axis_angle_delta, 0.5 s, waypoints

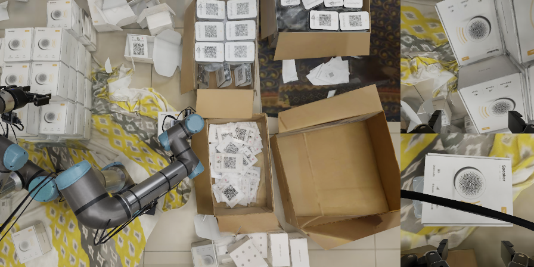R 419 -374 121, 8 18 -98, 97 19 12, 73. L 408 208 413, 43 -8 -90, 17 99 -1, 88. Camera 250 -476 1529, 10 2 -100, 18 -98 0

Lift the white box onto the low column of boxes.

right position: 0.0 0.0 0.0; rotation: 0.59 -0.09 -0.81 0.2; gripper: 7.3
left position: 4.9 -18.3 -11.1; rotation: -0.16 0.32 -0.93 31.4
